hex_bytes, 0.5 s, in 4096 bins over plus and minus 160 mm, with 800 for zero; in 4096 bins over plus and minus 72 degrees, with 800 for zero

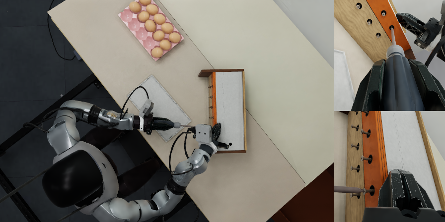R 182 1091 -11, 47 49 74, 81 -57 -13, 0. L 10 1119 -7, 100 0 -7, -3 -87 -48, 26. Camera 1221, 0 100 4, 100 0 0

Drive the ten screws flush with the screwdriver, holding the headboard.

80080180080A8047FDFFF7FE8058157F280FC85FFF
